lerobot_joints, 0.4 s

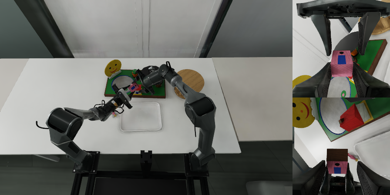R joints 27 113 -93 45 55 42, 379 29 179, 11 68 -72, -55 -56 -62, 59. L joints -26 96 -30 13 -54 28, 364 70 168, 79 -59 -17, -55 -56 -62, 38. Camera -137 -21 907, 52 0 -86, 0 -100 0
{"right_j1.pos": 27.0, "right_j2.pos": 113.4, "right_j3.pos": -92.7, "right_j4.pos": 45.4, "right_j5.pos": 55.0, "right_j6.pos": 41.5, "right_grip.pos": 59, "left_j1.pos": -26.3, "left_j2.pos": 96.4, "left_j3.pos": -29.8, "left_j4.pos": 13.4, "left_j5.pos": -53.8, "left_j6.pos": 27.8, "left_grip.pos": 38}

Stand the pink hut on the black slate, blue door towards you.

{"right_j1.pos": 28.2, "right_j2.pos": 114.9, "right_j3.pos": -93.3, "right_j4.pos": 46.5, "right_j5.pos": 52.2, "right_j6.pos": 40.7, "right_grip.pos": 58, "left_j1.pos": -26.6, "left_j2.pos": 96.4, "left_j3.pos": -29.6, "left_j4.pos": 13.7, "left_j5.pos": -55.1, "left_j6.pos": 28.4, "left_grip.pos": 25}
